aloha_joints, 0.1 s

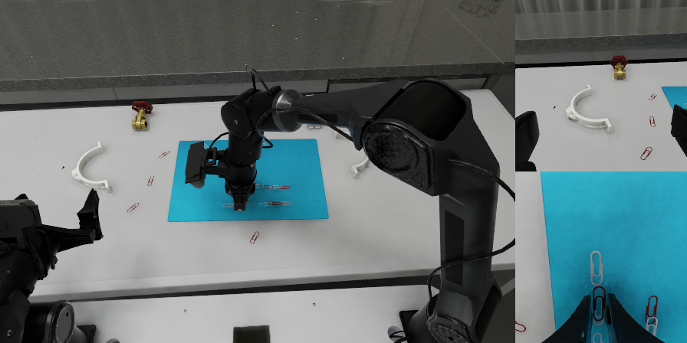R joints 46 116 -81 3 56 -42, 265 15 30, 2 3 -100, 100 -2 1, 8. L joints -1 0 0 -1 13 0, 181 295 150, 98 4 -19, 3 -100 -4, 100. Camera -148 -5 596, 64 -2 -76, -4 -100 0
[-0.011, -0.002, 0.006, -0.019, 0.231, -0.007, 1.00, 0.808, 2.024, -1.407, 0.056, 0.976, -0.737, 0.08]

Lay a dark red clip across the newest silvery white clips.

[-0.011, -0.002, 0.006, -0.019, 0.231, -0.007, 1.00, 0.801, 2.037, -1.416, 0.085, 0.985, -0.762, 0.00]
